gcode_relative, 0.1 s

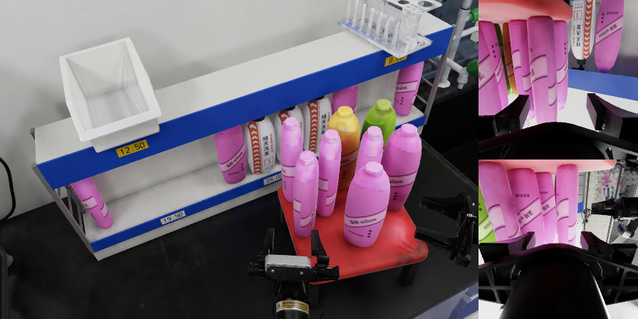R 192 -85 251, 72 70 3, -70 72 3, 66. L 271 162 254, 87 -49 4, 49 87 2, 72. Camera -99 369 905, 67 -22 -71, -41 -91 -10

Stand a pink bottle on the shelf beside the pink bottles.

T1 G91 G1 X0.2 Y2.7 Z-0.4 A-0.1 B0.1 C0.1 S66.8
T2 G91 G1 X-0.6 Y-2.1 Z-0.1 A-0.3 B0.0 C-0.4 S72.4
